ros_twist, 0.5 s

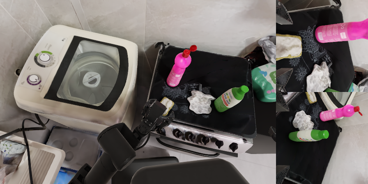R 262 -436 228, 74 31 -60, 38 -92 -1, 108. L 370 -70 59, 65 -54 -54, -64 -77 0, 94. Camera 151 60 735, 40 -1 -92, -2 -100 0

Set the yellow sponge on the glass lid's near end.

right_twist: {linear: {x: 0.000, y: 0.000, z: 0.000}, angular: {x: 0.00, y: 0.00, z: 0.00}}
right_gripper: {position: 0.108}
left_twist: {linear: {x: 0.025, y: -0.016, z: -0.053}, angular: {x: 0.00, y: 0.00, z: 0.00}}
left_gripper: {position: 0.094}
